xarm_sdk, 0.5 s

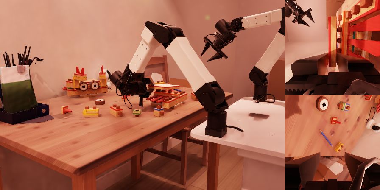R 306 -323 216, 70 9 -71, 61 45 65, 47. L 404 61 97, -10 -99 -11, -1 11 -99, 15. Camera -296 1139 334, 56 -80 -21, -82 -58 0
right.set_servo_cartesian([306.1, -322.6, 216.2, 137.4, 15.0, 113.0])
right.set_gripper_position(460)
left.set_servo_cartesian([404.0, 61.2, 97.0, -96.3, -1.4, 174.4])
left.set_gripper_position(150)

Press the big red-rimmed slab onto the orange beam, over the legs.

right.set_servo_cartesian([306.1, -322.6, 216.1, 137.4, 15.0, 113.0])
left.set_servo_cartesian([403.0, 61.7, 90.7, -96.4, -1.4, 174.5])
left.set_gripper_position(0)
